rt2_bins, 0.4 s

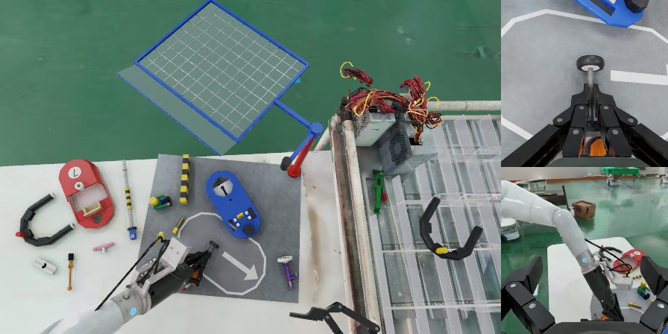R 349 -40 448, 13 98 -12, 99 -13 2, 100. L 505 114 25, 44 -51 -74, -52 -82 25, 6. Camera 447 23 918, 34 -3 -94, 3 -100 4

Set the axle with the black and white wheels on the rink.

0 128 128 128 128 128 128 0 129 128 123 128 128 128 255
